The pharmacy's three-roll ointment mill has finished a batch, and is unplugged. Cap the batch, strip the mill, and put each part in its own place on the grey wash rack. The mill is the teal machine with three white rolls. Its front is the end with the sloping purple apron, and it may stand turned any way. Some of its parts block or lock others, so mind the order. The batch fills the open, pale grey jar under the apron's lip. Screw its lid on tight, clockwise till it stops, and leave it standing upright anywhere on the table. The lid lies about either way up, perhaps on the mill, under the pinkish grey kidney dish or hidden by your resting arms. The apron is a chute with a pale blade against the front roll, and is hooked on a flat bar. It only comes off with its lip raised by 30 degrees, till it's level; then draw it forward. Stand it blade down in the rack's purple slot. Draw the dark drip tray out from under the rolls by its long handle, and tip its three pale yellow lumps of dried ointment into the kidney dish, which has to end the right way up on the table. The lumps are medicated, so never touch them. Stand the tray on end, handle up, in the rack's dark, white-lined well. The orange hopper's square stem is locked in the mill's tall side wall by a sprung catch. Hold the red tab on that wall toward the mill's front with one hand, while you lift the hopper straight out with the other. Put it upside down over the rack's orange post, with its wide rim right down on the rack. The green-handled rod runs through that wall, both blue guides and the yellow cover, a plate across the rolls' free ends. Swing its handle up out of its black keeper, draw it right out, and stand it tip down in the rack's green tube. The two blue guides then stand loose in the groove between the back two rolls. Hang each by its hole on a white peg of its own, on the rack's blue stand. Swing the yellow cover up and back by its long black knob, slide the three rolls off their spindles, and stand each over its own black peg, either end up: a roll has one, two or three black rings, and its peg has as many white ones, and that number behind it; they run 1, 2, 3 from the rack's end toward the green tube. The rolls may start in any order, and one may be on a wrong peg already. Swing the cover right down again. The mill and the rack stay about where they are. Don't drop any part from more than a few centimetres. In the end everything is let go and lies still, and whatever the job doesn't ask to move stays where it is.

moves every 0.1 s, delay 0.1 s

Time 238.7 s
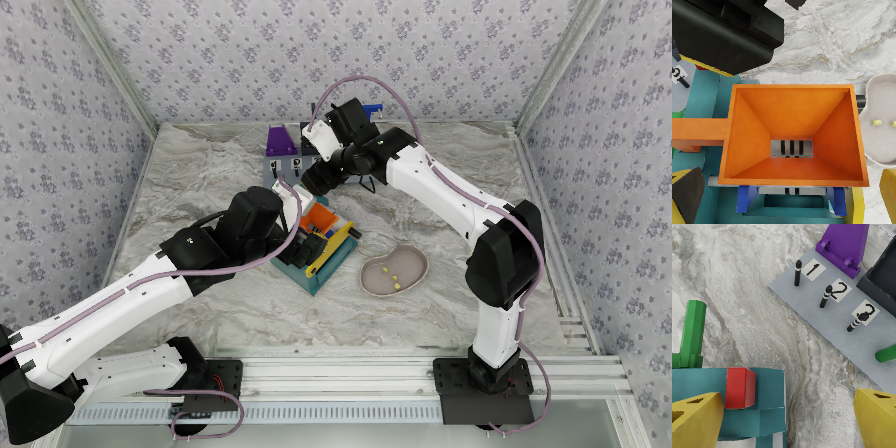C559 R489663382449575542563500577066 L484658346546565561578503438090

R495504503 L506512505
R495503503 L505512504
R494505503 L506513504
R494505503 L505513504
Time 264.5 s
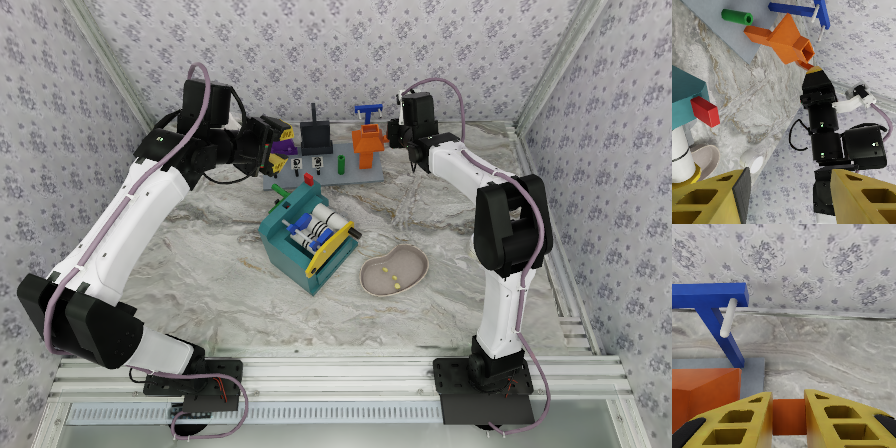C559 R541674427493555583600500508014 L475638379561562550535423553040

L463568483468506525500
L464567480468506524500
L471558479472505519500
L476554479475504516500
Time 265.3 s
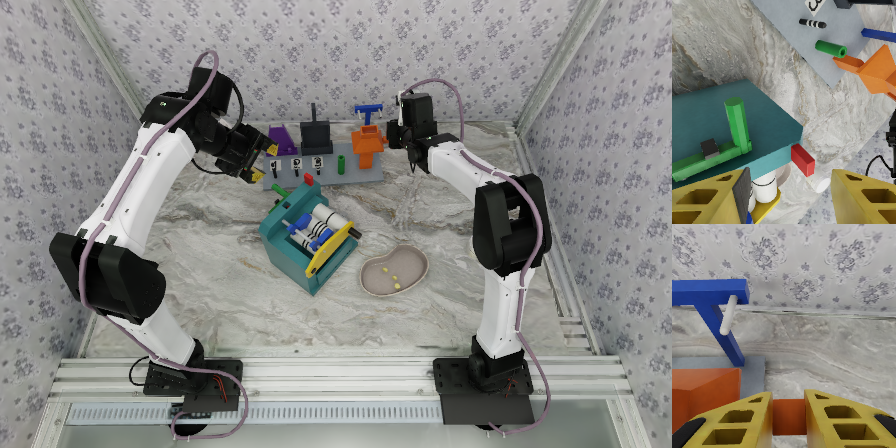C559 R541675427493556583600500508014 L464652379544584532554447565040

L492539485483502507500
L495538486484502506500
L497539486484502505500
L499542487484502505500
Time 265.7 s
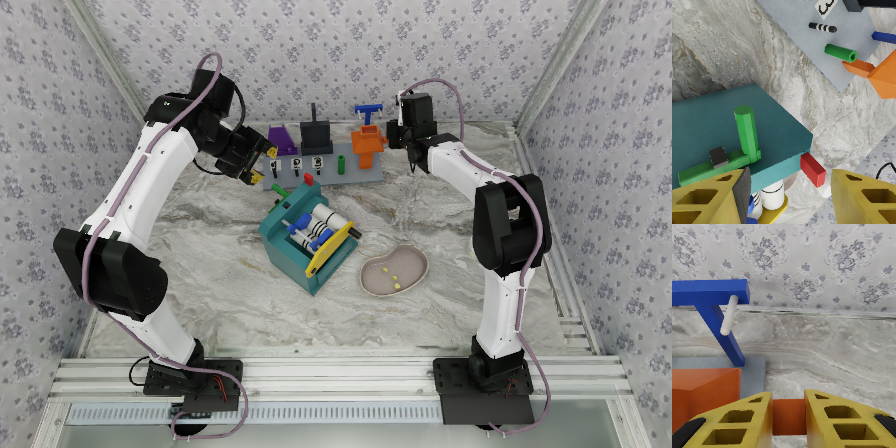C559 R541675427493556583600500508014 L464654379542585530555449566040

L499541487484502505500
L498541487485502505500
L497539487485502505500
L497539486485502505500
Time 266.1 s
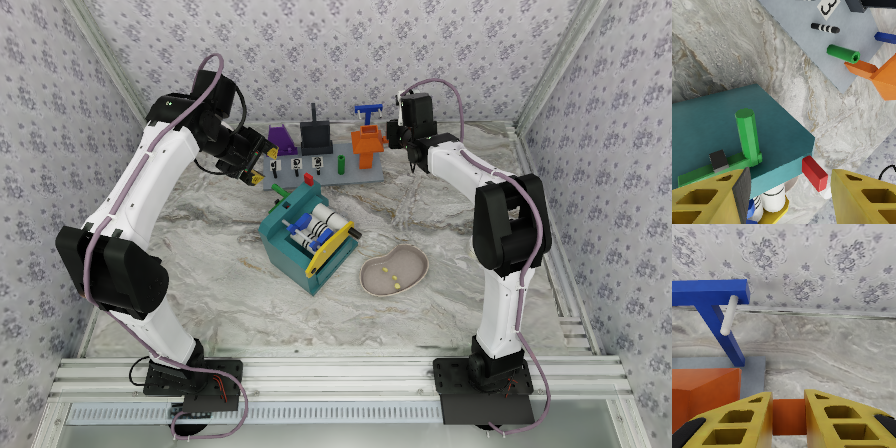C559 R541675427493556583600500508014 L464655380542586530555450566040

L497538486485502505500
L497538486485502505500
L497533486486502505500
L497521487490501503500
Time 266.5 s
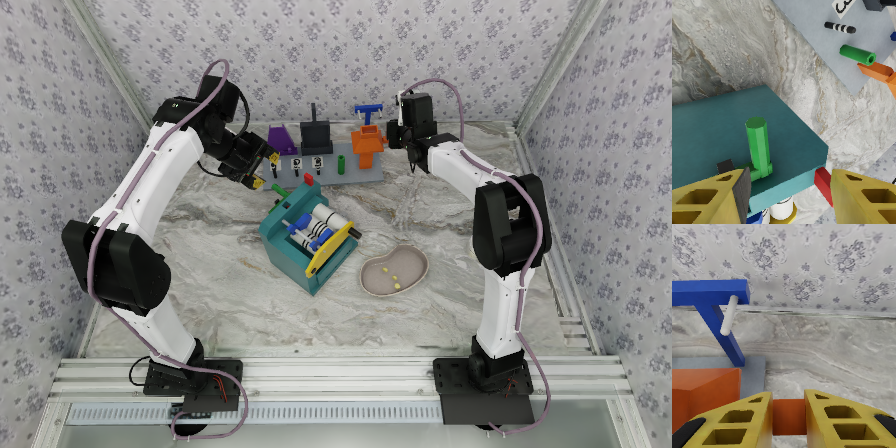C559 R541675427493556583600500508014 L464661379541588525557455569040

L498509488494501502500
L499502491497501501500
L500499494
L500498496
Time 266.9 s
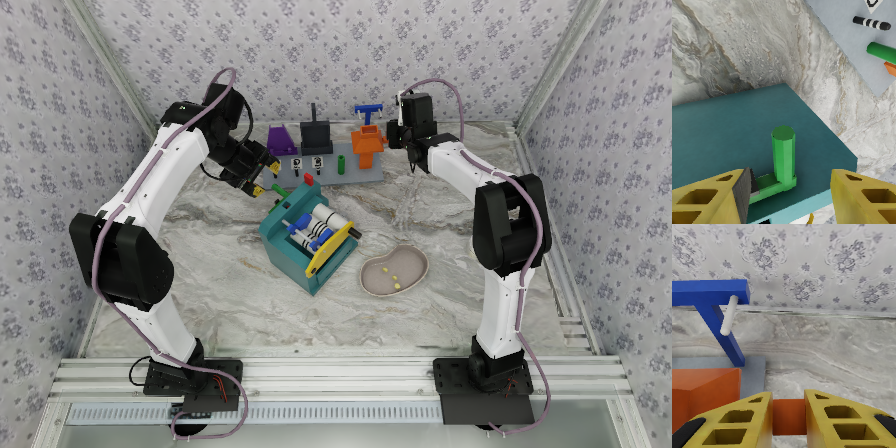C559 R541675427493556583600500508014 L463665377539590519558460571040

L501498498
L501497499
L501497500
L500497500
L500497500
L500497500
L500497500
L499498500
L500498500
L500498500
L500497501
L500497501
R501508501498500500490 L500498501
R502516501496500500490 L500498501
R502516501496500500490
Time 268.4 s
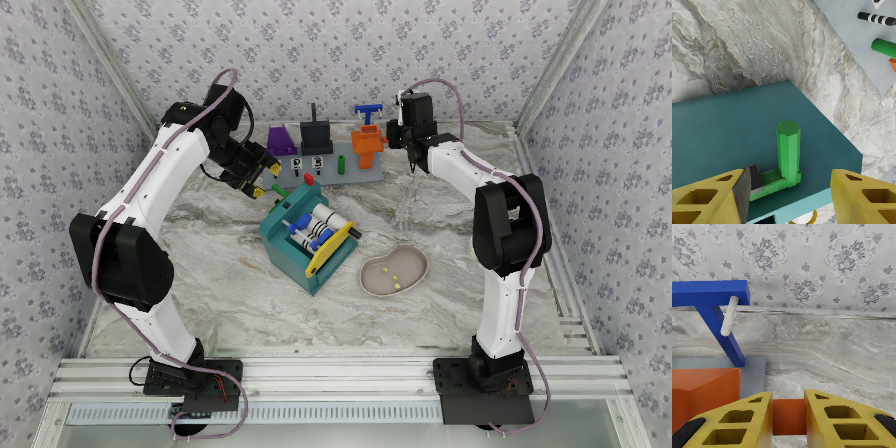C559 R541675427493556583600500508014 L463665376539590518559461571040

R503522501494500500490
R504523500494500500490
R504523500493500500490
R504522498493500499490
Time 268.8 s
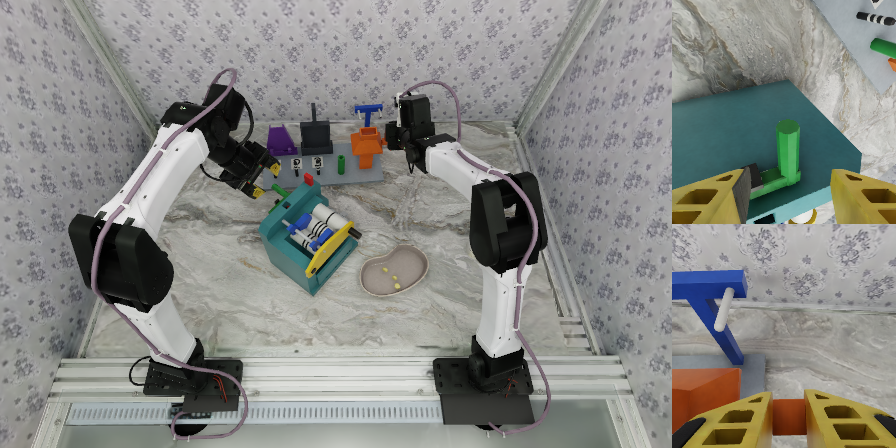C559 R541678428493558581600500508014 L463665376539590518559461571040

R504521498493500499490
R504521496493500499490
R504523496492500499490
R504524496492500499490
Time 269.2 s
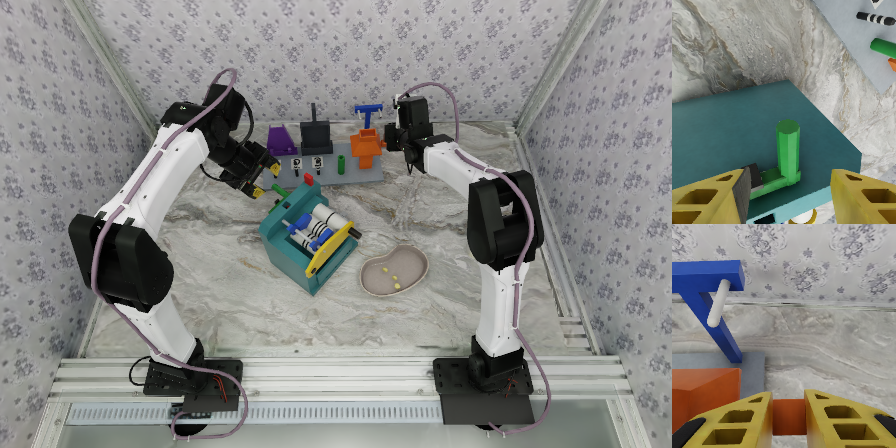C559 R540680429494559581600500508014 L463665376539590518559461571040

R504523495492500499490
R504520494492500499490
R504517494493500499490
R504515495494500499490
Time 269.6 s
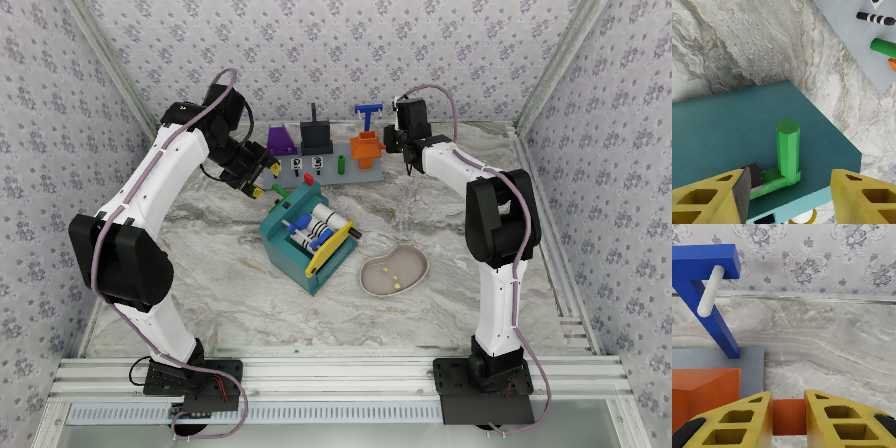C559 R540682429494560580600500507014 L463665376539590518559461571040

R504515495494500499490
R505515495494500499490
R504514495494500499490
R504511496496500500490
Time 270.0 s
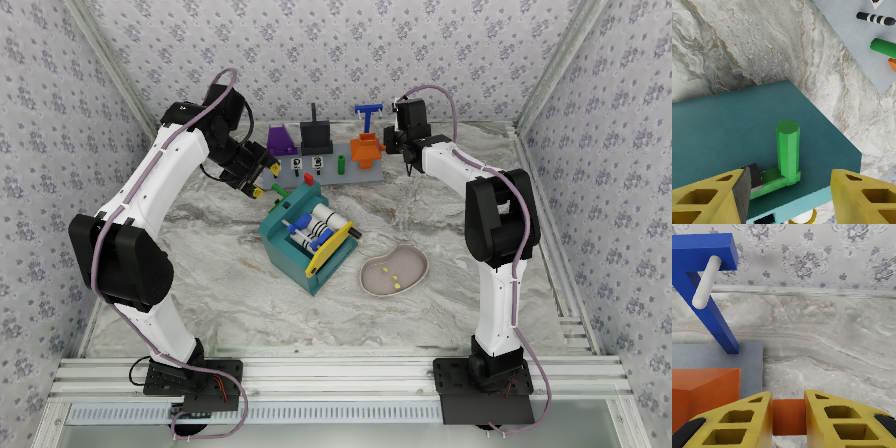C559 R540685428494563578600500507014 L463665376539590518559461571040

R503505498
R503501500
R503500500
hold
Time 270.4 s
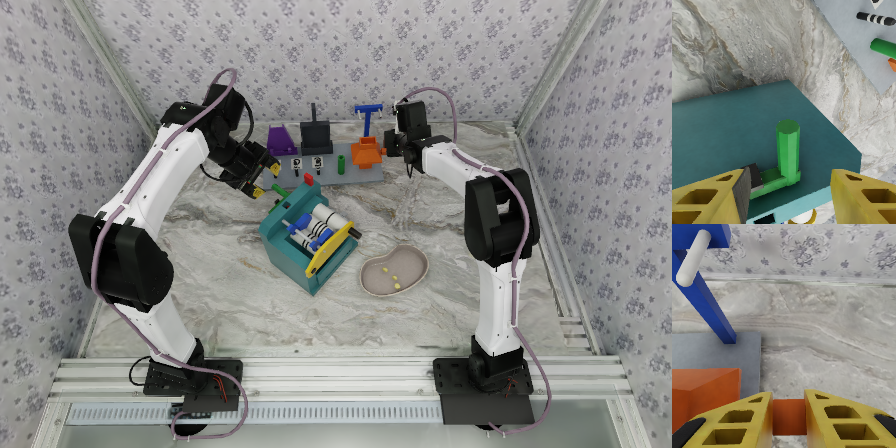C559 R541686428494564576600500507014 L463665376539590518559461571040

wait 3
R497504498499499499490
R494509497
R494512497498499499490
R495517497497499498490
R497520497496500498490
R497521497496500498490
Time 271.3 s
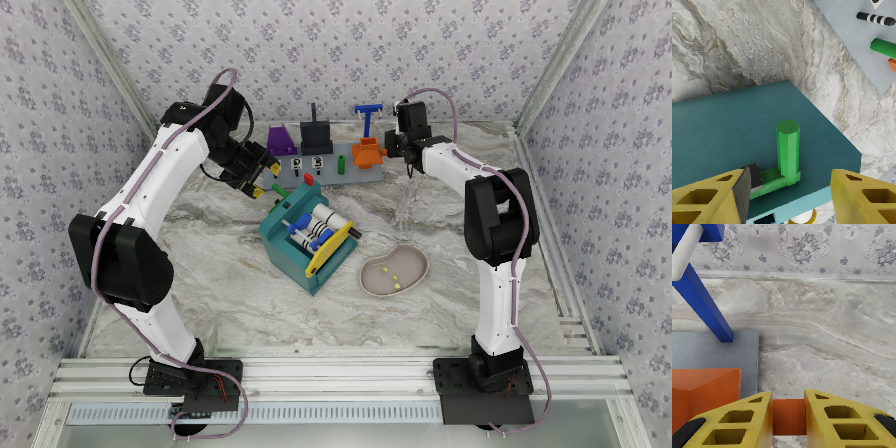C559 R541688428494565575600500507014 L463665376539590518559461571040

R498520498496500498490
R498518499497499499490
R499516499497499499490
R499517499497499498490
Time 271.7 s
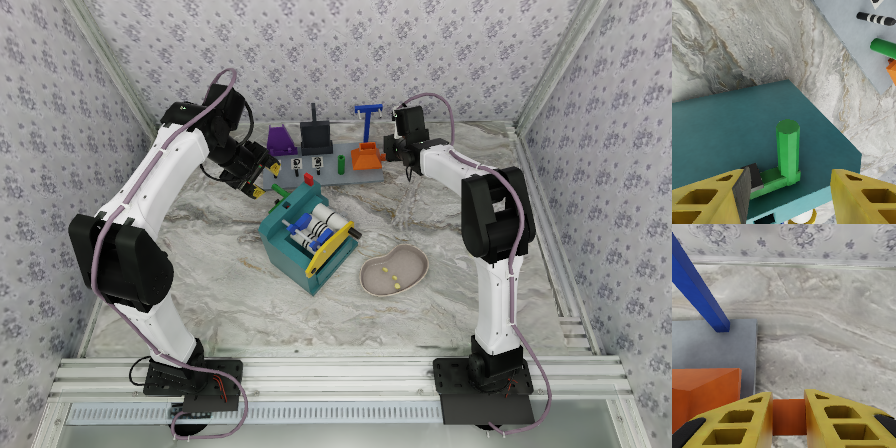C559 R541692428494567574600501507014 L463665376539590518559461571040

R498518499496499498490
R499520499496499497490
R500519500496499497490
R500513499497499497490
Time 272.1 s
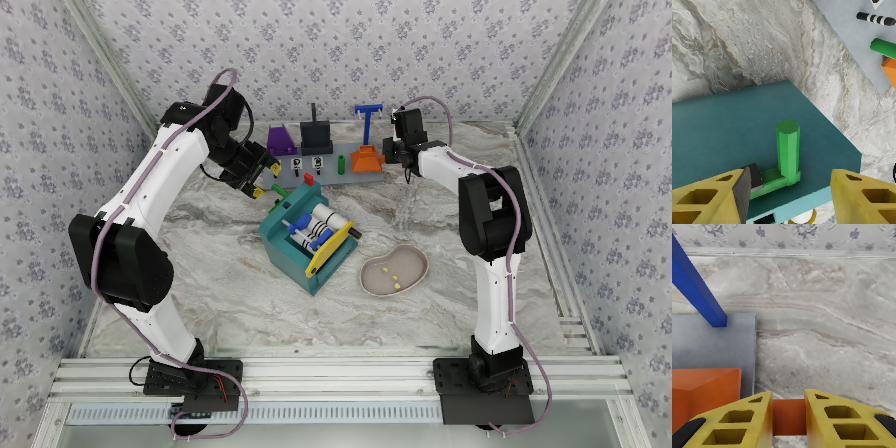C559 R541696428494568573600501507014 L463665376539590518559461571040

R500508499498499497490
R500505499498499497490
R500504499498499498490
R500504499498499498490
R500504499498499498490
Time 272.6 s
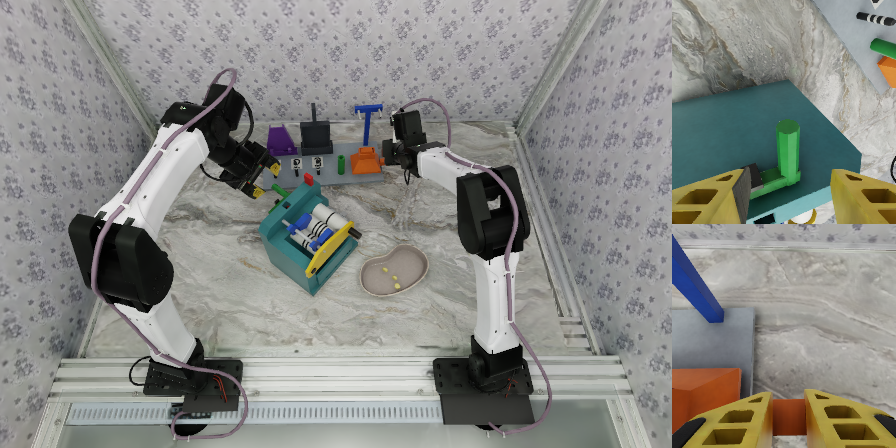C559 R541697428494569572600501507014 L463665376539590518559461571040

R500504499
R500503499
R500502499
hold
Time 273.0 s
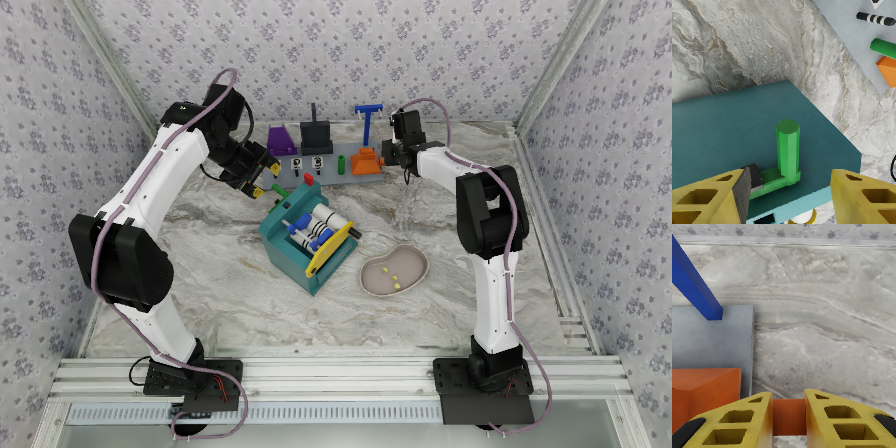C559 R541698428494570571600500507014 L463665376539590518559461571040

R500502499
R500502499
R500502499
R500502499
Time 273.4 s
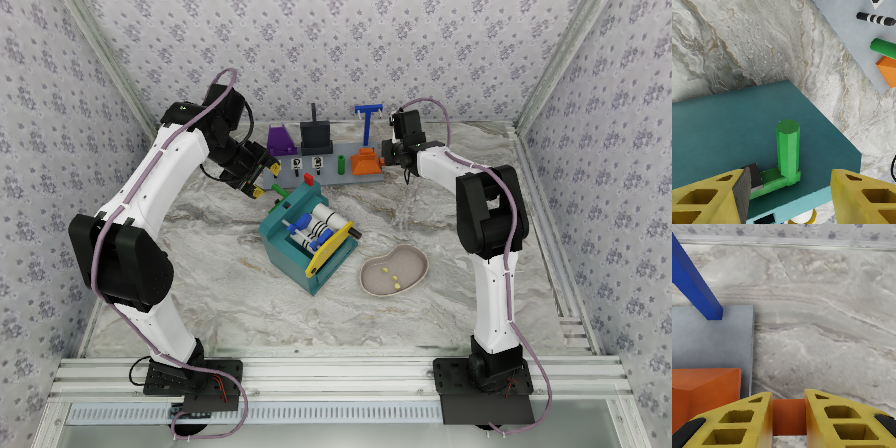C559 R541698428494570571600500508014 L463665376539590518559461571040

R500502499
R500502499
hold
R500501499
R500501499500500499528
R500501499500500499528
R501501499500500499521
hold
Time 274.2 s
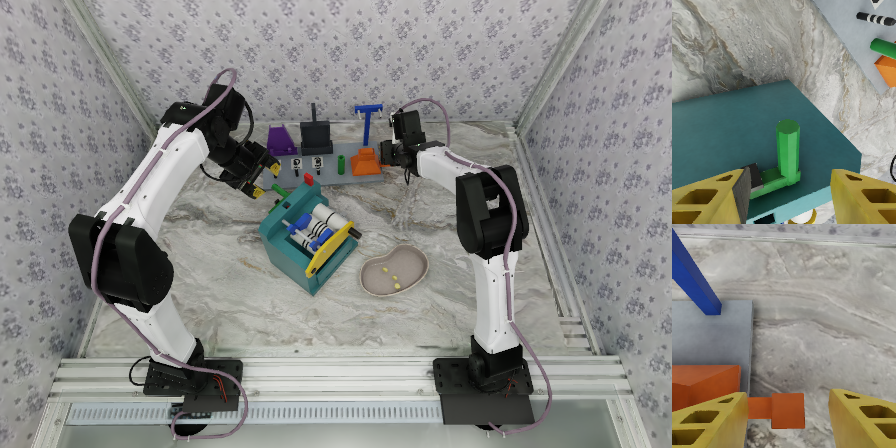C559 R541698427495571570600499508040 L463665376539590518559461571040

R501498501
R500498501
R499489495 L502504501
R498480489 L504509502
R500470484 L506514502
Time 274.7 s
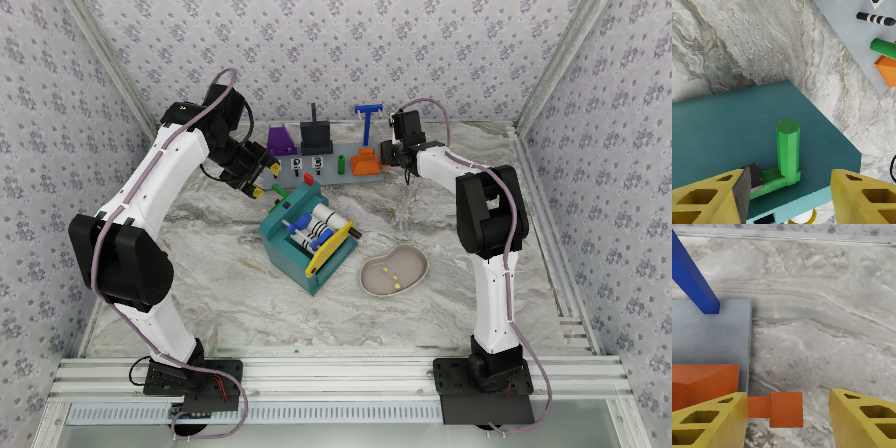C559 R541699427496571570600498508040 L463665376539590518559461571040

R500460478 L508519503
R498448478503500502500 L510523504
R496443479504499503500 L510524505
R496457483503498505500 L510525507
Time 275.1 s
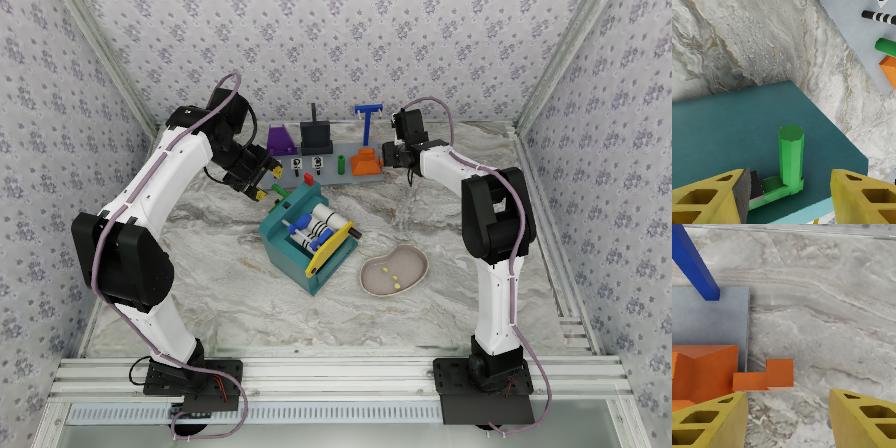C559 R542693423496572569600497508040 L464667376539591518559461571040

R497475484501496507500 L510526508
R493490482499492512500 L509522507
R488495481498488516500 L507519506
R484488483500485520500 L505517504
